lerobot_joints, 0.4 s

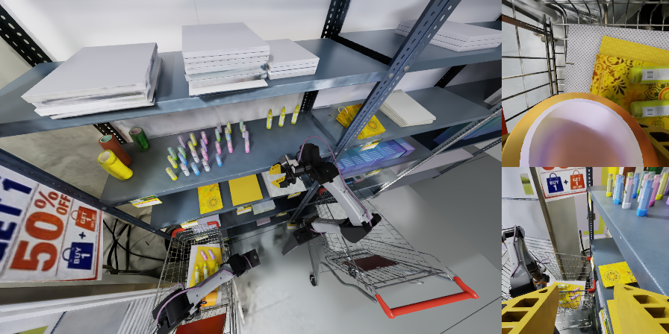R joints 12 66 84 -48 -65 -27, 217 -27 418, 18 96 -22, 98 -18 -2, 46. L joints 104 151 53 20 7 23, -58 543 -238, 7 23 -97, 98 -18 3, 65. Camera -81 194 970, 56 -22 -80, -37 -93 0
{"right_j1.pos": 11.8, "right_j2.pos": 65.8, "right_j3.pos": 83.7, "right_j4.pos": -48.2, "right_j5.pos": -64.6, "right_j6.pos": -26.8, "right_grip.pos": 49, "left_j1.pos": 103.5, "left_j2.pos": 151.2, "left_j3.pos": 52.8, "left_j4.pos": 20.2, "left_j5.pos": 7.1, "left_j6.pos": 23.3, "left_grip.pos": 69}

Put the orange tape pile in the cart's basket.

{"right_j1.pos": 11.8, "right_j2.pos": 65.8, "right_j3.pos": 83.7, "right_j4.pos": -48.2, "right_j5.pos": -64.6, "right_j6.pos": -26.8, "right_grip.pos": 49, "left_j1.pos": 104.1, "left_j2.pos": 152.2, "left_j3.pos": 53.6, "left_j4.pos": 23.9, "left_j5.pos": 6.1, "left_j6.pos": 20.9, "left_grip.pos": 25}
